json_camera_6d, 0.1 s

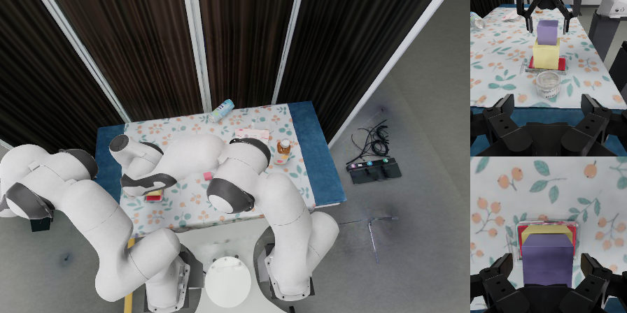R -381 106 1139, 1 46 89, 3 89 -46, 85. L -617 136 1119, 87 11 49, 14 88 -46, 85. Camera 1173, -1 -46 -89
{"right": {"position": [-0.381, 0.106, 1.139], "rotation": [0.999, -0.032, 0.004, 0.030, 0.887, -0.462], "gripper": 0.085}, "left": {"position": [-0.617, 0.136, 1.119], "rotation": [0.480, -0.466, -0.744, 0.143, 0.878, -0.458], "gripper": 0.085}}

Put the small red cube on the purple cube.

{"right": {"position": [-0.374, 0.092, 1.118], "rotation": [0.999, -0.032, 0.004, 0.030, 0.887, -0.460], "gripper": 0.085}, "left": {"position": [-0.609, 0.123, 1.098], "rotation": [0.539, -0.470, -0.699, 0.160, 0.872, -0.462], "gripper": 0.085}}
